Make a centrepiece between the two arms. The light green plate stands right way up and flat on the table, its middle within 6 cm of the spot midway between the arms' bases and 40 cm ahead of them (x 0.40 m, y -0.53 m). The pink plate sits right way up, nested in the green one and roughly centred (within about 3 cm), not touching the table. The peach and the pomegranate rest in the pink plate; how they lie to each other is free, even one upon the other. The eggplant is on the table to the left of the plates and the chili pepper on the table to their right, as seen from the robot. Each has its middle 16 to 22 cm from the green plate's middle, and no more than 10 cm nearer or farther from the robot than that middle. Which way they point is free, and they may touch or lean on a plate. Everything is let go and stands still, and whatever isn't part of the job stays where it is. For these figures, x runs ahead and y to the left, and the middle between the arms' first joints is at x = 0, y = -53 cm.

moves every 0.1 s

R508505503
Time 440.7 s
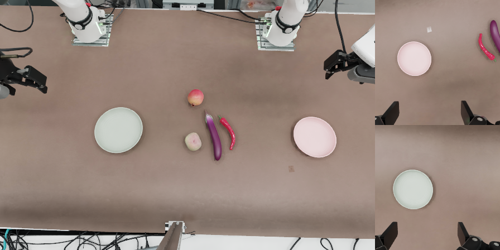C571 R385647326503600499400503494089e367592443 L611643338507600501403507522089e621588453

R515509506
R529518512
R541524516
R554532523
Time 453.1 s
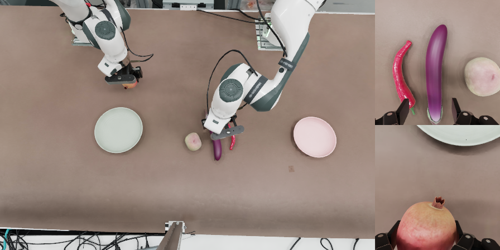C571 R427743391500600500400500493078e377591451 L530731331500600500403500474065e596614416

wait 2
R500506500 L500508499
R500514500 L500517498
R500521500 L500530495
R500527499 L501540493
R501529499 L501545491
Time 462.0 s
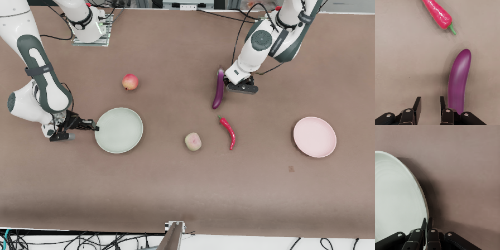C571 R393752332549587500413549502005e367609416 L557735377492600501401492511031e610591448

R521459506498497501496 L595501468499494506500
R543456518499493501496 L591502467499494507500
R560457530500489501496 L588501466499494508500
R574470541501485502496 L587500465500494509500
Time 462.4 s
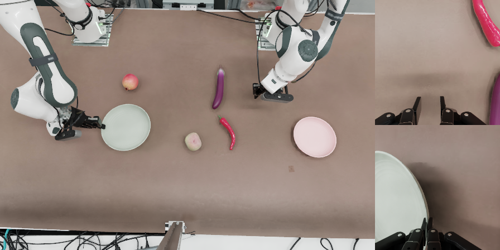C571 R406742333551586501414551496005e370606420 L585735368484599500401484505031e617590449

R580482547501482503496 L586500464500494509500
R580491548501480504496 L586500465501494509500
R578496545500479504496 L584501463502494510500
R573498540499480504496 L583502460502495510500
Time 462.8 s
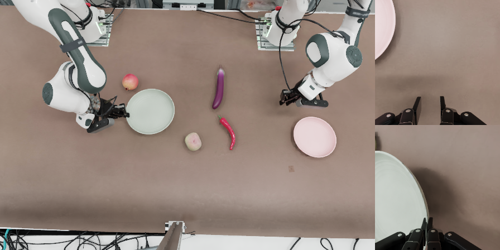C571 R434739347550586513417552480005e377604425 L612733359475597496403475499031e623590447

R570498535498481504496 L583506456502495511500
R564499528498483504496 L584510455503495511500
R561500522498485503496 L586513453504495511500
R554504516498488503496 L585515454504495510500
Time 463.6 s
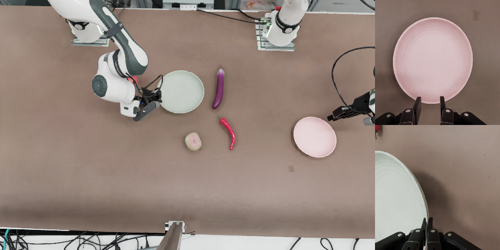C571 R468739364545586524424551460005e388607425 L660731340460591492409459490031e640600430

R514517497498497503496 L558516469504498506500
R506513494498498503496 L549516473504499505500
R502509493498499503496 L543516477503499504500
R500505493498499502496 L535516483503500503500
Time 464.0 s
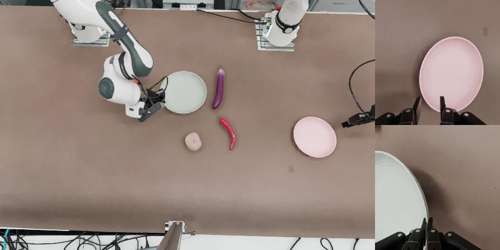C571 R471743364544586525424551459005e390609423 L673732333456589491411455488031e647606423

R500502493497499502496 L529516487503500502500
R500501494497499502496 L520515493504500502500
R500501494497499502496 L514515496504501501500
R500501495498499502496 L511515499504501501500
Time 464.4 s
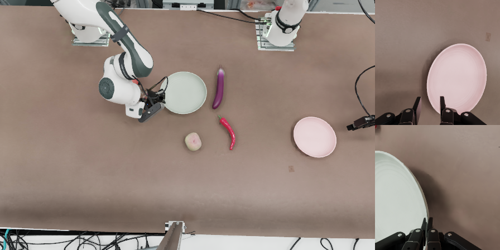C571 R471743364544586525424551459005e390610423 L677732330455589491412455488031e650609421

R500501495498499502496 L510515501504501501500
R500501496 L509515502504500501500
R500501496 L509515502504500501500
R499502496 L509515502504500501500
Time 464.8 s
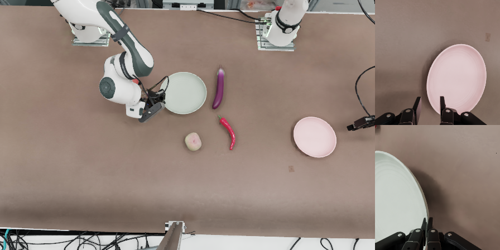C571 R471743363543587524424550458005e390610423 L677732330455589491412454488031e650609421

R500501496 L509515502504500501500
R500502497 L509515502504500501500
R500502497 L509515502504500501500
R500502497 L509515501503500500500
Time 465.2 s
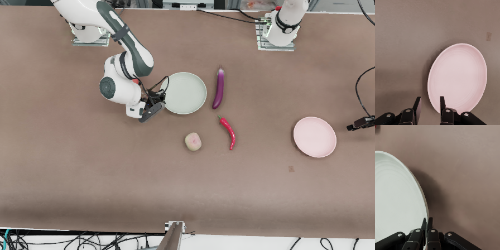C571 R471743363543587524424549458005e390610423 L678733330454589492412454487031e650610420

R500501497 L508512501
R500501497 L505508501
R500501498 L503503501
R500501498 L502500502
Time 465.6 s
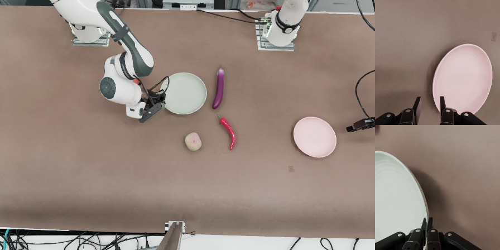C571 R471743363543587524424549457005e390610423 L679736330454589492412454486031e652612418

L501499502
L501499503
L501499503
L501499503
L501500503
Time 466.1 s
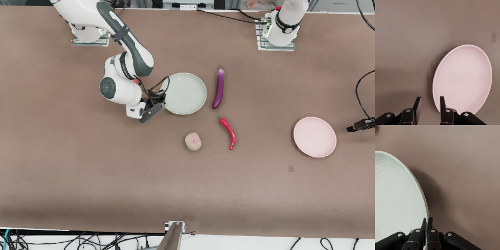C571 R471743363543587524424549457005e390610423 L679736330454589492412454487031e652612418

L501500503
L501500504
L501500504
L501500504
L501500504
R500508500 L496506503
R499516500 L492511502
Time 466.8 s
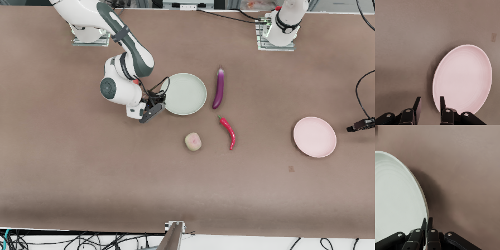C571 R471744362542587524424549457005e390610422 L679736330454589492412454487031e652612418

R499524500 L486522501
R500528501 L480531500
R501525500 L478537498
R501520499 L478539498
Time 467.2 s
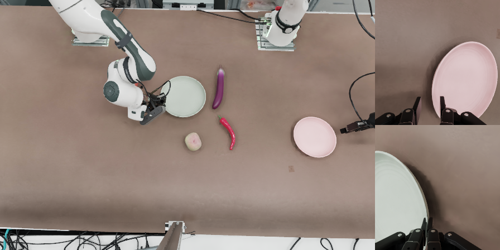C571 R470751363541588524422548459005e391613419 L675743330454589495412454487031e652615415

R502512499 L480534498
R501505499 L482528497
R501503500499499498524 L485521497
R501503500499499499524 L487515497
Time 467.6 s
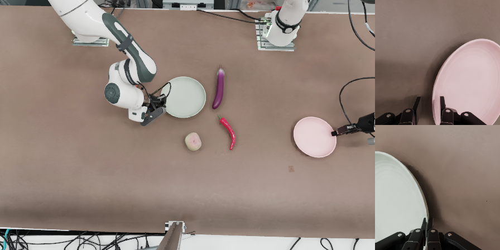C571 R470753362542588524422548459011e392615418 L671752329455589496412455487031e652618412

R501503500499499499524 L490509498
R500503500499498499511 L492505498
R496496498 L494502499498499500470
R493488497 L494501499498499500470
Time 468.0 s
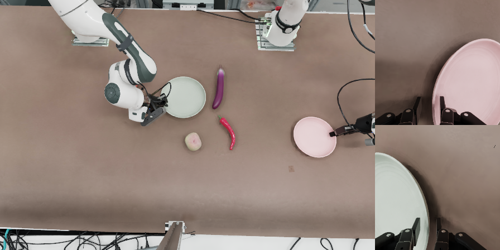C571 R471753362542588523423548459028e392615418 L671753329455589496412455487023e652619412

R487474494 L494501499498499500470
R481460494 L494501499498499500485
R473444503498499503540 L494502499498499500495
R467433513497500508540 L494502499498499500495
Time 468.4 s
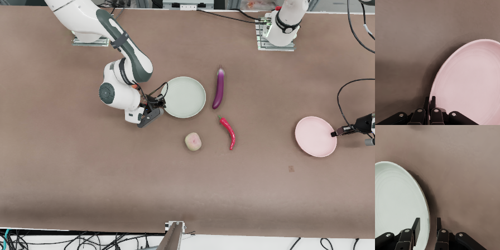C571 R468745357542588522423547458035e389611421 L670753329455589496412454487005e652619412

R452442536494501515540 L494492499498499500495
R440456558492502520540 L494483500
R432474572491503522535 L487467502
R428486575489504522523 L480452504
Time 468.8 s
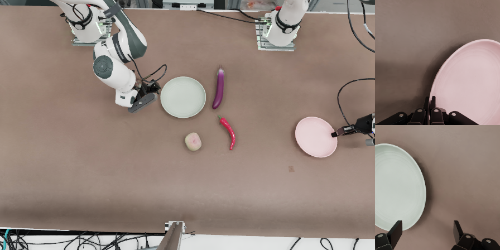C571 R455733367525596514415528456084e384599436 L670751328455589495412455488005e651617412

R431492569490504520510 L457446512499502500495
R435493563490504517500 L436447520500504500495
R442493554492503513500 L417460528501506500495
R448493547493503511500 L408474533501508500495
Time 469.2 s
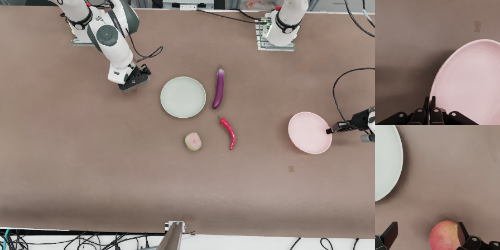C571 R439733383506600505410508457089e378591450 L653739329453588496412453493005e644609418

R455492540495502508500 L406485535501509499495
R461492535496502506500 L408492534500509499495
R469492528497501503500 L411493532500509499495
R475493524 L412493530500509499495
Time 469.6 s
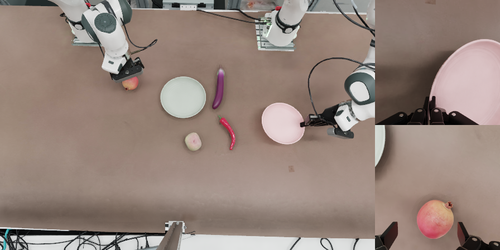C571 R430733390499600502409500459089e373589457 L625739337453588503412453504005e634603423

R482493518 L414491529499510498495
R487494514 L414490528499510498495
R490494511 L413490528499511499495
R492494509 L414490527499511499495
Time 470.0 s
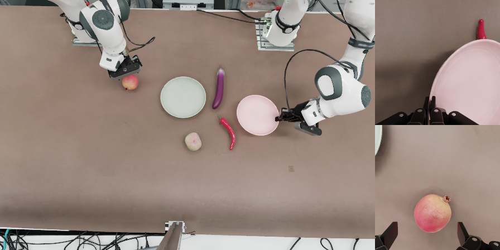C571 R428733392499600501409500459089e372588460 L597739344454588510413453516005e626600425

R492494509 L414490527499511499495
R492494508 L415491525499511499495
R492494508 L415491525499510499495
R492494508 L416492524499510499495
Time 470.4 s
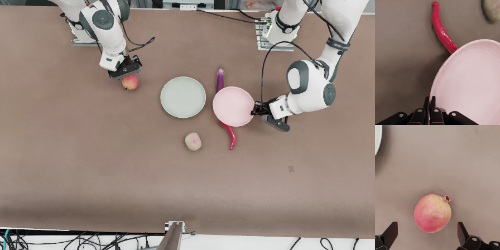C571 R428733392499600501409500459089e372588460 L570738351456588516416453528005e619600426

R492494508 L416493523499510499495
R492494508 L416494520499510499495
R493494508 L418496516499510499495
R495495506 L420498512499509499495
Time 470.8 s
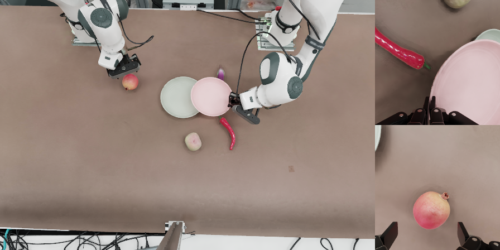C571 R427732393499600501409500459089e371588461 L544736359457588520420453537005e611600427

R497496504 L426501508499508498495
R499498502 L432503506499507498495
L440504503499506498495
L447505502499505499495
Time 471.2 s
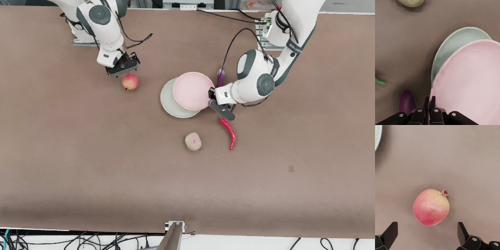C571 R426731394500600500409500459089e369587463 L524736364459588524423453544005e605604424

L455505500499504499495
L462505498499503499495
L472507496
L480508495
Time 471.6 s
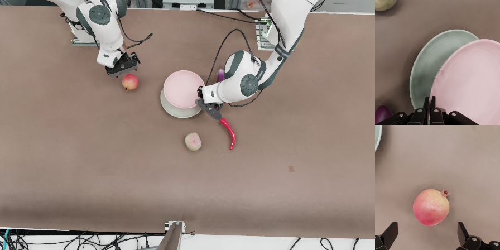C571 R426731394500600500409500459089e369587463 L513738366460588525425453546005e600607421

L488506494
L493503493
L495500493
L496498493
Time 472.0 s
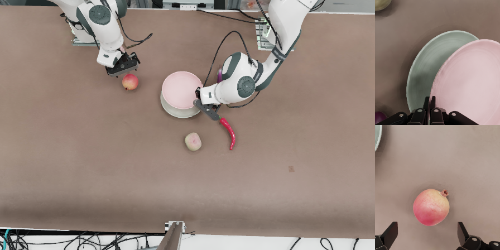C571 R426731394500600500409500459089e369587463 L512740366460588526425452546005e599609420

L496497493
L496497494
L496498495
L497499497
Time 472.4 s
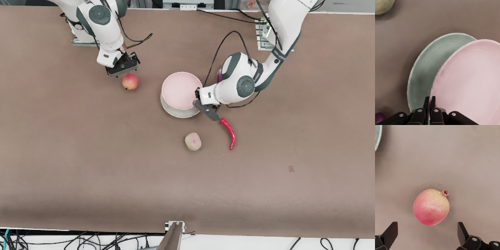C571 R426731394500600500409500459089e369587463 L512739365460588525425453546005e599609420

L497499497
L497499497
L497499497
L497499497
L497499497
L497500498
L498500499
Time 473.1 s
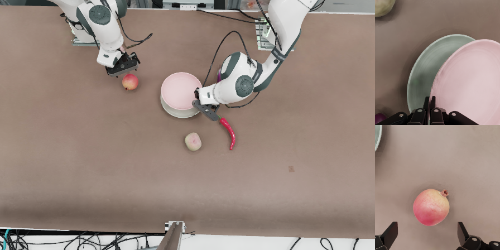C571 R426731394500600500409500459089e369587463 L511739364461589524424454547005e599609420

hold
hold
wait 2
R498507503500502500500 L501507499
R497513506500504500500 L501513499
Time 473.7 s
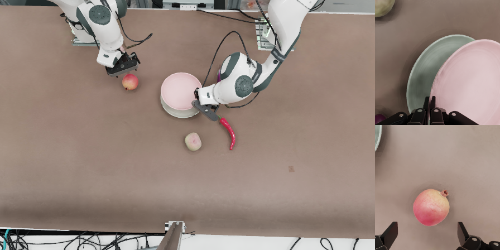C571 R426731394500600500409500460089e369588463 L511739364461589524424454546005e599610419

R497526505500507500500 L501522499
R498537503500509500500 L501528500
R500544499501506500500 L501528500
R502548496502504501500 L500526500
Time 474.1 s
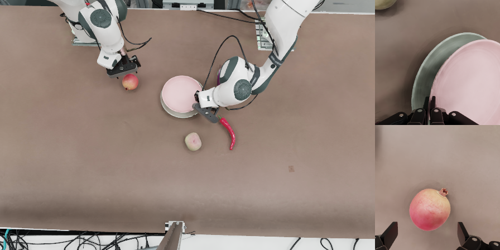C571 R425739396501600499406500466089e372589459 L512747364461589524423454545005e598613416

R502545494 L499520499
R502540492 L499515499
R502531490 L499508499
R502524490 L499503499
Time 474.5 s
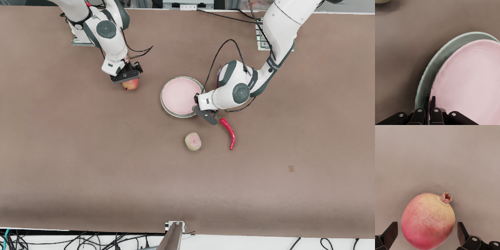C571 R426749395500600500406500467089e379592450 L511751364461589524423454545005e597616414

R502515491 L500502499499502500516
R501509493 L501502500499502500516
R501505494500500500460 L500502500499502500516
R500503495500500500460 L502504499499502500506
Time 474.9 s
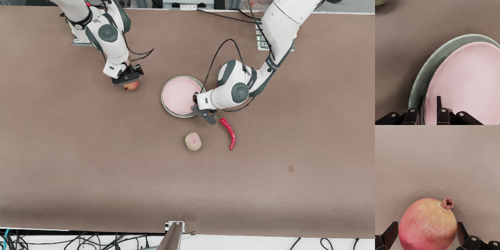C571 R426752394500600500406500467084e381593447 L510750365461589524424454545021e597616414

R500503496500500500460 L509496497
R499504496500500500460 L514488494
R499495496500500500460 L519471491500499499500
R499487497500500500460 L525455489500497498500
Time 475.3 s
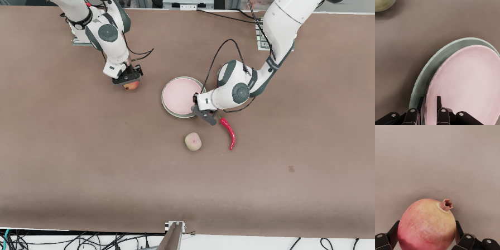C571 R426751394500600500406500467079e380593447 L510748362460589524424454545021e598615415

R506474494500502500490 L529447489500486494531
R512461491501503500490 L531445491499475490531
R530456485501510500490 L536458493499468487531
R548455480501517500490 L541472497499465486519
